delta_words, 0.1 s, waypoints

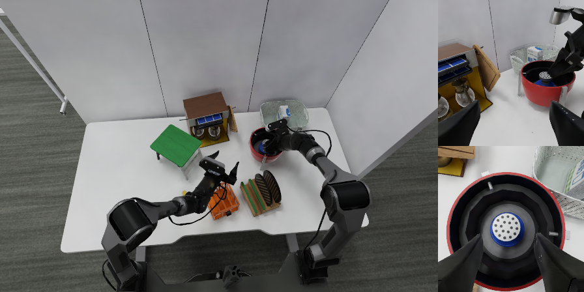R 221 906 550, -24 83 50, 90 0 44, 56. L 32 857 448, 48 25 84, 86 6 -51, 77. Camera 1035, 0 86 51, 100 0 0

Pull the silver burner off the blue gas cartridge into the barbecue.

R left 8 down 16 away 10 tipnear 1 ccw 1 open 1 L right 0 ccw 1 open 1
